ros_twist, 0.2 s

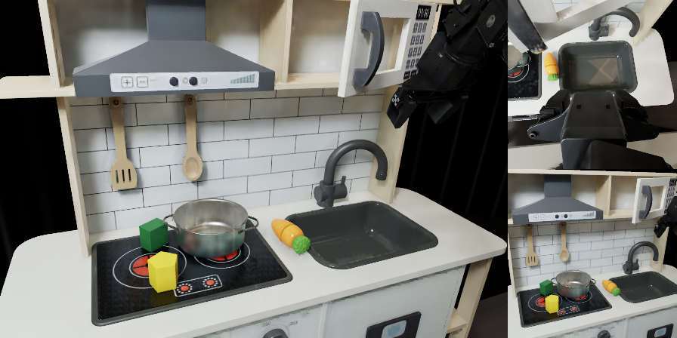R 233 -103 246, 55 -13 -83, -15 -99 6, 52. Camera -95 293 352, 83 -42 -37, -44 -90 3

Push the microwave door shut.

twist: {linear: {x: 0.079, y: -0.056, z: 0.065}, angular: {x: -0.05, y: -0.71, z: -0.08}}
gripper: {position: 0.052}
